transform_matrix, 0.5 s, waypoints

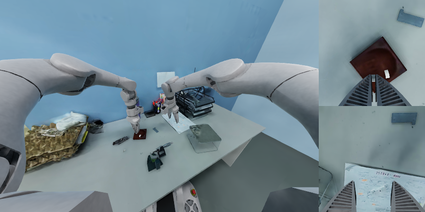R 504 -100 98, 16 -19 -97, 77 64 0, 79. L 411 216 50, 0 0 -100, -55 -84 0, 7. Base. Camera -120 26 603, 86 0 -50, -1 -100 -1
right matrix: -0.619 0.769 0.158 0.504 0.745 0.639 -0.191 -0.100 -0.248 0.000 -0.969 0.098; gripper: 0.079
left matrix: 0.837 -0.548 -0.002 0.411 -0.548 -0.837 -0.002 0.216 0.000 0.003 -1.000 0.050; gripper: 0.007
base: 0.000 0.000 0.000

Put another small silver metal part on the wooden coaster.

right matrix: -0.618 0.770 0.158 0.504 0.746 0.638 -0.191 -0.100 -0.248 0.000 -0.969 0.098; gripper: 0.080
left matrix: 0.839 -0.545 -0.012 0.417 -0.545 -0.839 0.005 0.221 -0.013 0.002 -1.000 0.035; gripper: 0.002
